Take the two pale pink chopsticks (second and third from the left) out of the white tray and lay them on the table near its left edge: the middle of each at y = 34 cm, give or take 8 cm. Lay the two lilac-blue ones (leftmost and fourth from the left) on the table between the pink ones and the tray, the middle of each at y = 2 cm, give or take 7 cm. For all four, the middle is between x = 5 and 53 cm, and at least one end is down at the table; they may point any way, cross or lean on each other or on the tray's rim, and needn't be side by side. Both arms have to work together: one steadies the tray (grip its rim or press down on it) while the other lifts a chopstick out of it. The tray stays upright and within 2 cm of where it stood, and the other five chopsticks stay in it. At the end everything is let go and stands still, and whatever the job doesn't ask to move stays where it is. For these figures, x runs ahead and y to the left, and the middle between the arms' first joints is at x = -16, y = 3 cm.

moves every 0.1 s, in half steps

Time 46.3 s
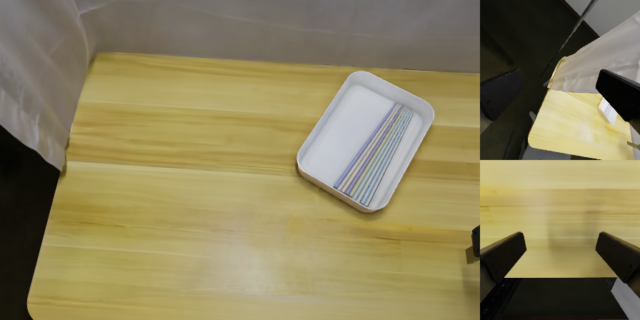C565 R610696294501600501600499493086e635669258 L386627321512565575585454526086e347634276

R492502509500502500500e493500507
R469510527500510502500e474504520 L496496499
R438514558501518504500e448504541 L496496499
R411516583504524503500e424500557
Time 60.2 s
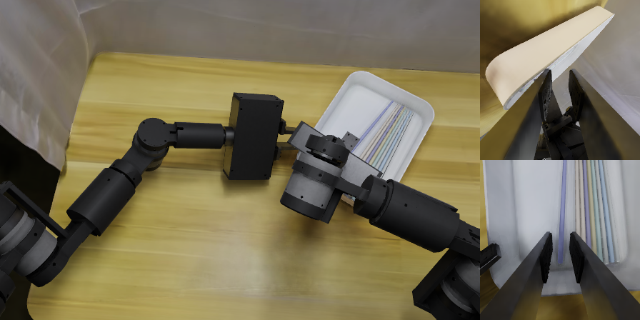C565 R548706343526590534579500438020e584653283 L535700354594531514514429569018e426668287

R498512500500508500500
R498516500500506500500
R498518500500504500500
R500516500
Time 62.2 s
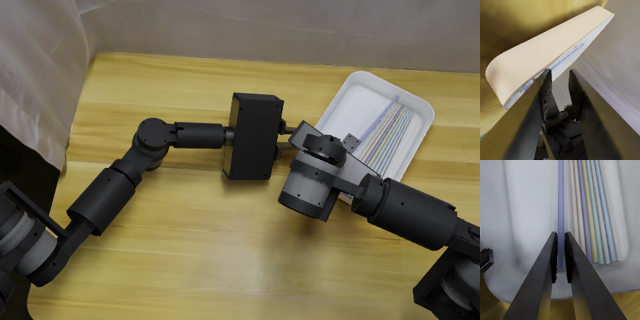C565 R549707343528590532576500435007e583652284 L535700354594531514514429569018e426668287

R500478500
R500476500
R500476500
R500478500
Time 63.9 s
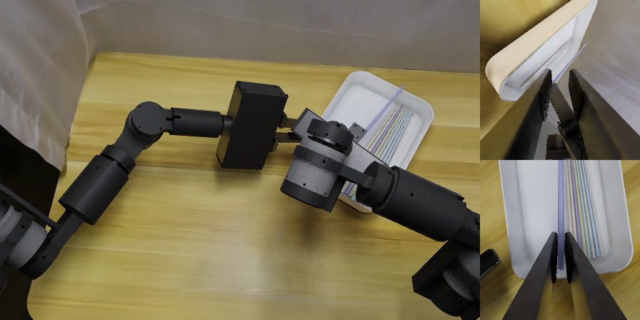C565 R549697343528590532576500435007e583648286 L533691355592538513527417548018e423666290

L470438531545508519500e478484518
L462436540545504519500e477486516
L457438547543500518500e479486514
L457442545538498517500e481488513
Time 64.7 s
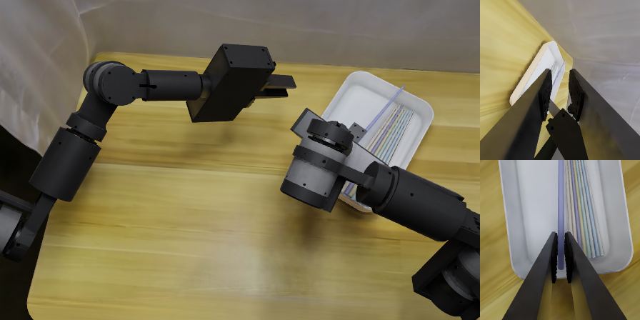C565 R549697343528590532576500435007e583648286 L521673367584545530544411510018e417662294

hold
hold
hold
R487500504502492500500e502498500
R459500511505472505500e513494505
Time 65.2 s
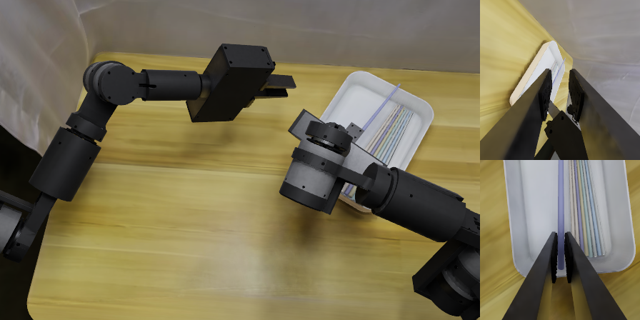C565 R546697343525590535580502440007e584648286 L521673367584545530544411510018e417662294

R424502512506446509500e529490509
R401506498506428511500e539486511
R389514471504418511500e544486512
R395524442500416510500e547486511
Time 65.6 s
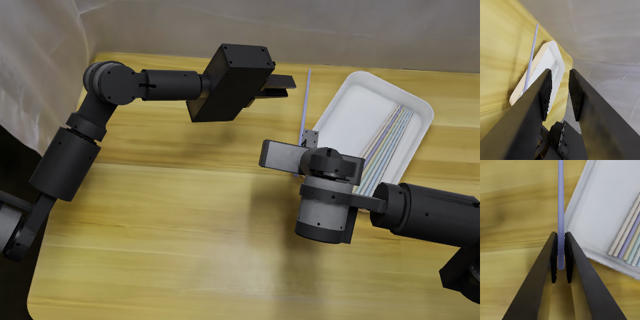C565 R524699340495590543599510491007e591645288 L521673367584545530544411510018e417662294

R413530423497424508500e543486508
R439530424497440506500e535488507
R467520447497464504500e524492502
R491508480498486502500e512498500
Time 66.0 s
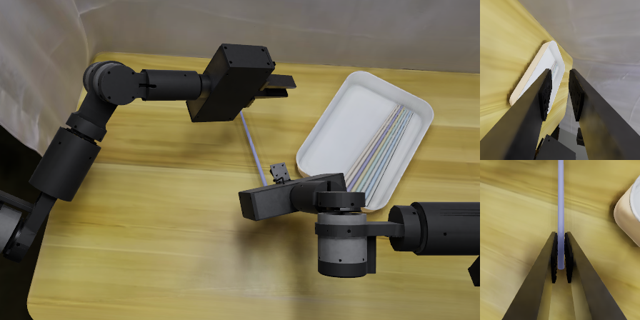C565 R513704326477590536595514528007e597643289 L521673367584545530544411510018e417662294

hold
hold
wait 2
R500508500
R500514500
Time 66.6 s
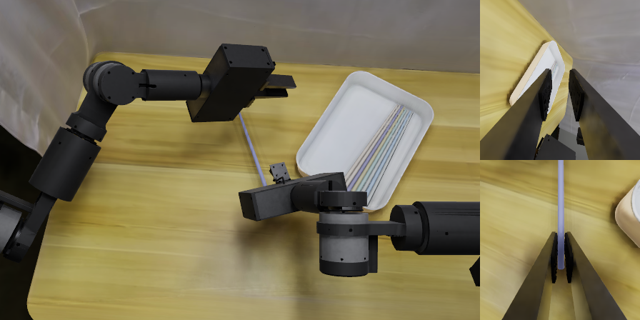C565 R513704327476590536595514528007e597643289 L521673367584545530544411510018e417662294

R500518500e493540482
R500520500e492552476
R499522496
R498520498
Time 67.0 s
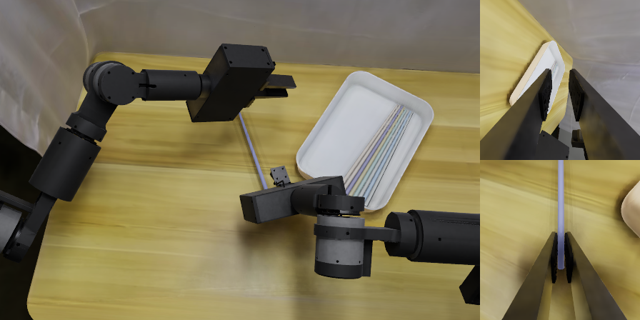C565 R513709327476590536595514528007e596651286 L521673367584545530544411510018e417662294

R500516500e493532482
R500514500e492536478
R498512498
R500508500
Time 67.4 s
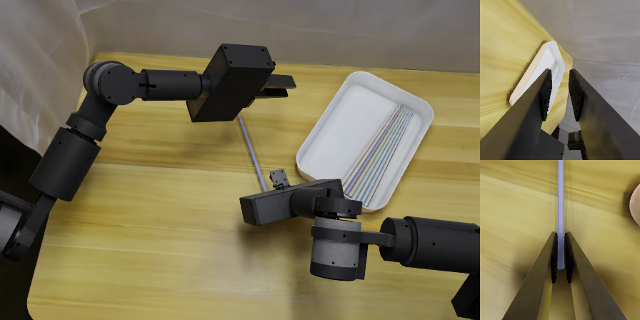C565 R513712327476590536595514528007e595656283 L521673367584545530544411510018e417662294

R500504500500500500511
R500502500500500500511e495512493
R500500500500500500505e497510493
hold
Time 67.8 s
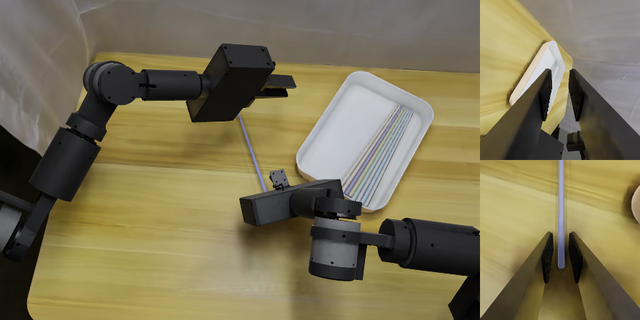C565 R513712327476590536595514528018e595657282 L521673367584545530544411510018e417662294

hold
hold
R500492500
R500484500
R500480498
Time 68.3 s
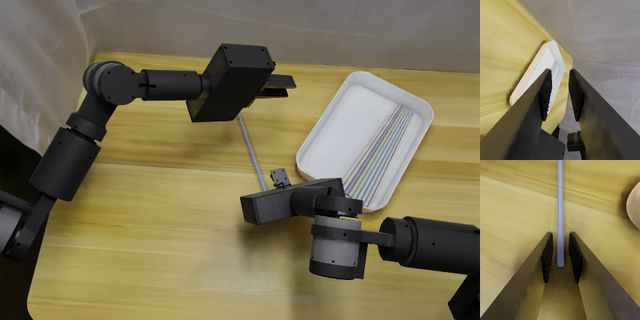C565 R513710327477590536595514528018e595656283 L521673367584545530544411510018e417662294

R502478498e493508495
R502478498e491512492
R501480494
R501478496
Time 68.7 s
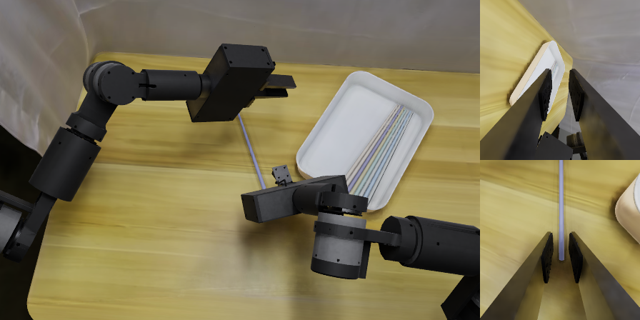C565 R514706326477590536595514528018e594657282 L521673367584545530544411510018e417662294

R502478498
R502488498
Re497508495
Re495508495
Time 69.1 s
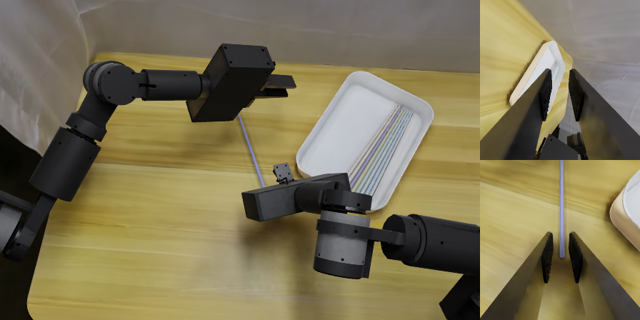C565 R514703326476590536595514528018e594657283 L521673367584545530544411510018e417662294

hold
hold
hold
R508496512502508500500e494502499
R529484542504526499500e485506495
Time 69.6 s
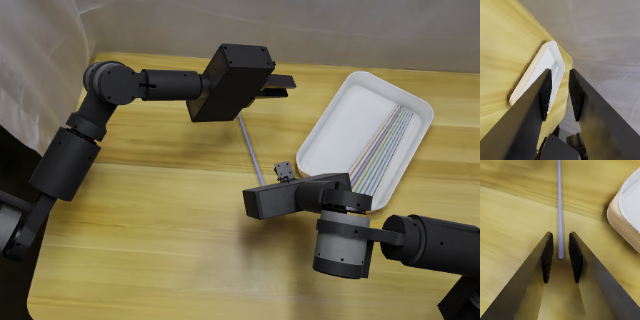C565 R516702328478590538596513523018e592657282 L521673367584545530544411510018e417662294

R558474570505548495500e469508492
R587472577505566493500e457512488
R610480563501578492500e454514483
R620492534496580489500e455514481
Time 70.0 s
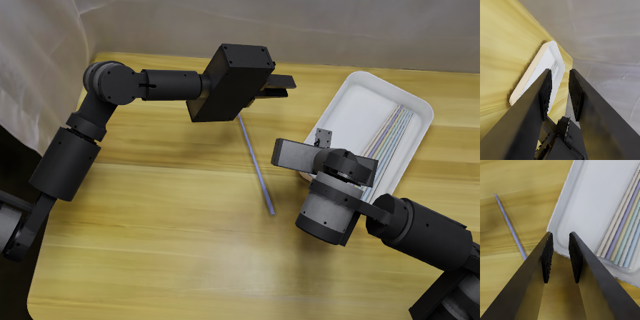C565 R533698342501589545598509480018e585659280 L521673367584545530544411510018e417662294

R611502504492572488500e457512482
R588508486492556490500e466510484
R552508483495534493500e480506488
R518504491498514498500e491502496
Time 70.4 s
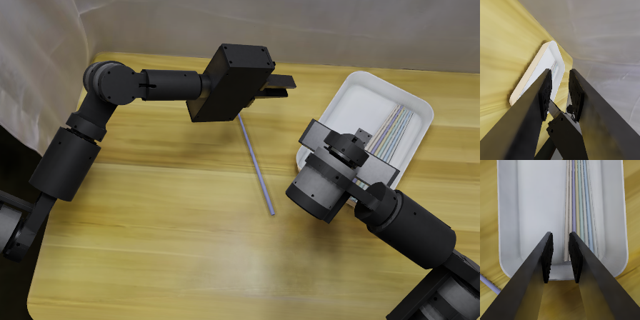C565 R551699341525590536581501441018e579661277 L521673367584545530544411510018e417662294

hold
hold
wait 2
R498516500e499504496
R494544499500502500500e498514487
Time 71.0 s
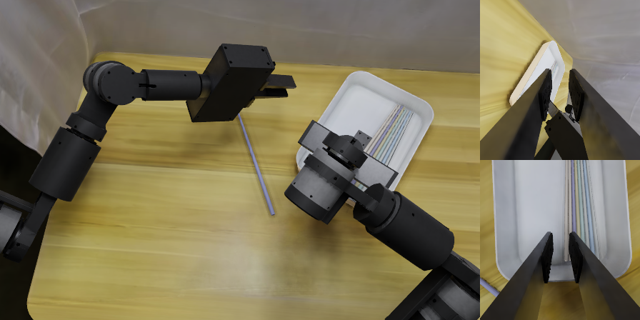C565 R551701341525590535580501440018e578662276 L521673367584545530544411510018e417662294

R494550497e497516485
R496526497e498508491
R498506500
hold
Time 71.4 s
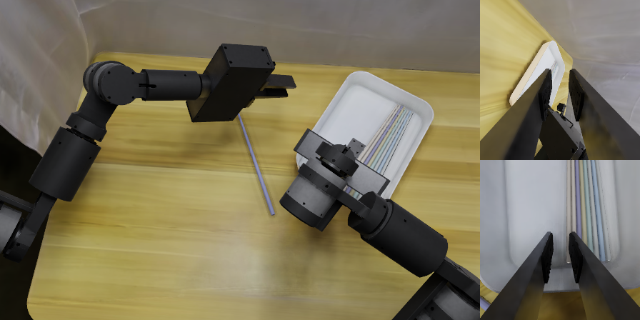C565 R550706340525590535580501440018e578664274 L521673367584545530544411510018e417662294

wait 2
L505504497498500500500e502500500
L517520483489502496500e507504497
L531538467476502489500e512508492
L538550458466502486500e516512489
